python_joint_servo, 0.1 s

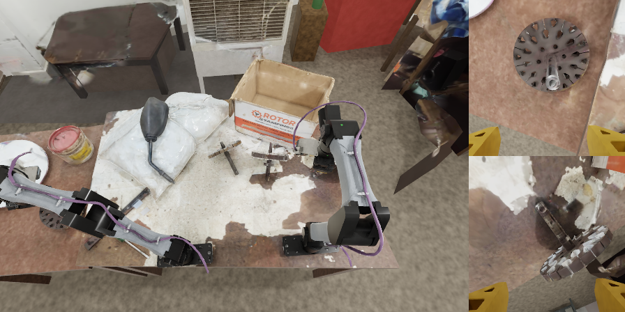R joints -6 78 77 -78 10 -76, 252 -287 212, 18 -19 -96, 91 -34 24, 57. L joints 70 126 132 -75 5 58, 187 692 202, 21 30 -93, 21 -94 -26, 56. Camera -146 46 976, 49 -3 -87, -8 -100 -2
right.servo_j([-0.104, 1.354, 1.350, -1.362, 0.177, -1.329])
right.gripper.move(0.057)
left.servo_j([1.214, 2.207, 2.305, -1.310, 0.090, 1.012])
left.gripper.move(0.056)

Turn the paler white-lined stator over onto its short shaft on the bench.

right.servo_j([-0.074, 1.425, 1.335, -1.338, 0.253, -1.538])
right.gripper.move(0.056)
left.servo_j([1.214, 2.212, 2.314, -1.343, 0.084, 1.024])
